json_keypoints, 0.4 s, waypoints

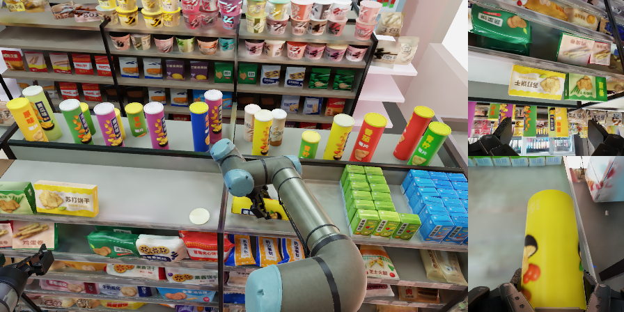R 691 -150 24, -9 -54 -84, -99 16 1, 68. L 419 497 204, 85 26 -46, -29 96 1, 88. Camera 2 6 939, 72 -3 -69, -1 -100 3
{"right": {"points": [702.2, -85.4, 124.4, 734.5, -156.8, 23.4, 647.7, -142.8, 24.0]}, "left": {"points": [317.2, 466.4, 259.5, 403.7, 549.0, 204.7, 434.7, 445.9, 204.1]}}

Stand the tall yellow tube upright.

{"right": {"points": [683.3, -115.9, 188.7, 716.5, -153.2, 74.1, 653.1, -125.1, 67.8]}, "left": {"points": [317.1, 466.5, 259.6, 403.6, 549.0, 204.8, 434.6, 445.9, 204.2]}}
